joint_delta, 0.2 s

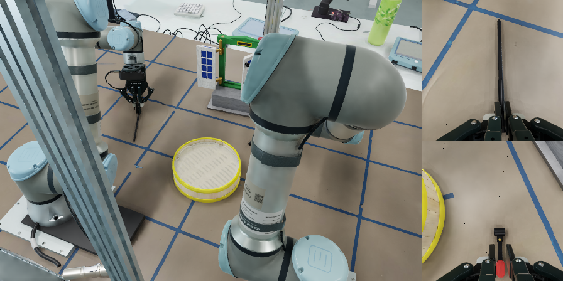R joints 94 -77 127 -147 -71 -66, 464 -122 53, 10 33 -94, 94 -33 -2, 17. L joints -73 -116 -105 -76 87 175, 468 358 19, -44 -19 -87, -39 92 0, 7. Camera -367 -279 928, 63 26 -73, 37 -93 0

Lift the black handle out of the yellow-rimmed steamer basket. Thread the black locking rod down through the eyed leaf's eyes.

R407502581393681423509 L500500500500500500493
